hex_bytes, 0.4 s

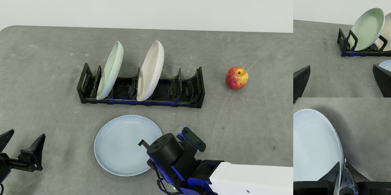R 30 583 277, -25 77 58, 72 55 -42, 5. L -288 485 287, 26 20 95, 96 -16 -23, 88. Camera 612, 0 77 64, 100 0 0

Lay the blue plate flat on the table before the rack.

7FD7F682B80780F827FFF800800800800800800000
